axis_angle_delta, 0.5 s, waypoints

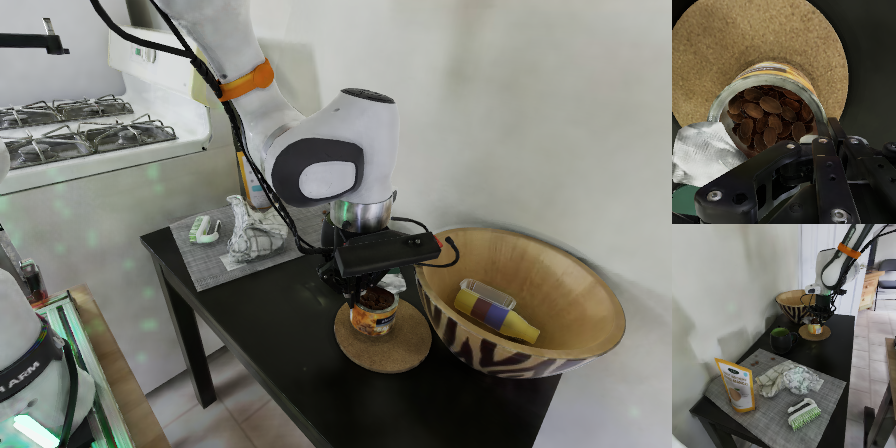R 440 -167 83, 1 -1 -100, -90 44 -2, 5. Camera 108 -441 503, 61 60 -53, 72 -69 4

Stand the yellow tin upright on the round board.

position: 1.2 -0.3 -1.3; rotation: 0.14 0.15 -0.98 2.9; gripper: 0.0
